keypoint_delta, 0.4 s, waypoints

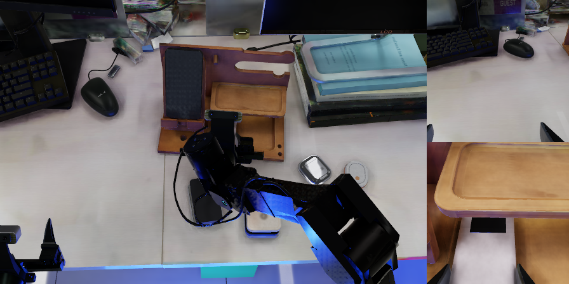R 26 828 479, 6 52 85, 100 -2 -6, 55. L -325 731 244, -3 25 97, 100 5 2, 88. Camera 854, 1 87 49, 100 -1 0

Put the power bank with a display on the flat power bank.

R499491501521494503480496504 L500500500
